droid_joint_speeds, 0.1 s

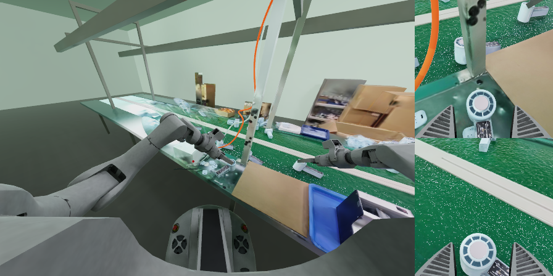R joints -89 -57 23 -89 38 -56 25, 321 -600 67, 71 -1 -70, 0 -100 0, 73. L joints 45 28 40 -114 -27 74 -31, 289 -95 115, 30 -64 -70, -90 -43 0, 75. Base. Camera -238 24 557, 87 0 -50, 0 -100 1

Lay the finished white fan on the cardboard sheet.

[-0.39, -0.04, 0.55, -0.40, 0.11, -0.30, 0.00, 0.38, 0.00, 0.00, 0.00, 0.00, 0.00, 0.00, 0.00, 0.38, 0.001, -0.001, 0.01]
